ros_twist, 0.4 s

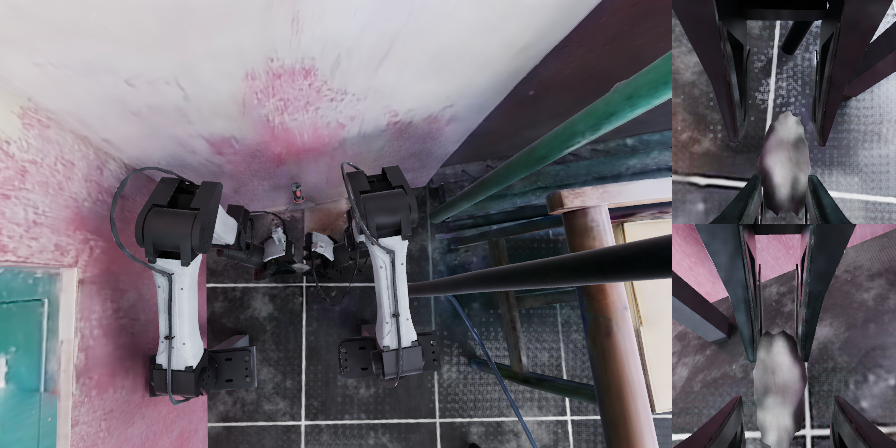R 205 -27 174, -19 85 -49, 91 -4 -42, 44. L 207 18 180, -29 -77 -56, -90 2 43, 23. Camera 160 -66 1132, 16 -5 -99, -8 -100 3

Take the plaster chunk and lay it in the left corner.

right_twist: {linear: {x: 0.003, y: -0.040, z: 0.025}, angular: {x: 0.00, y: 0.01, z: 0.01}}
right_gripper: {position: 0.045}
left_twist: {linear: {x: 0.009, y: 0.026, z: 0.020}, angular: {x: 0.00, y: 0.00, z: 0.00}}
left_gripper: {position: 0.022}
